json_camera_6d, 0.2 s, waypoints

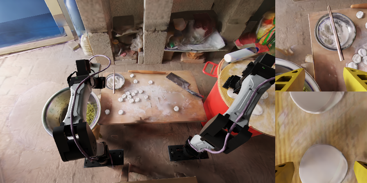R 478 1 690, 31 25 92, 75 53 -39, 74. L -223 -57 812, 6 -10 99, 100 6 -5, 49. Camera 852, -1 -54 -84
{"right": {"position": [0.478, 0.001, 0.690], "rotation": [0.589, -0.808, 0.021, 0.747, 0.534, -0.395], "gripper": 0.074}, "left": {"position": [-0.223, -0.057, 0.812], "rotation": [0.055, -0.993, -0.104, 0.997, 0.060, -0.050], "gripper": 0.049}}

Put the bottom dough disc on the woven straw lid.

{"right": {"position": [0.477, -0.001, 0.693], "rotation": [0.594, -0.804, 0.020, 0.753, 0.547, -0.366], "gripper": 0.075}, "left": {"position": [-0.223, -0.056, 0.812], "rotation": [0.056, -0.994, -0.095, 0.997, 0.061, -0.052], "gripper": 0.049}}
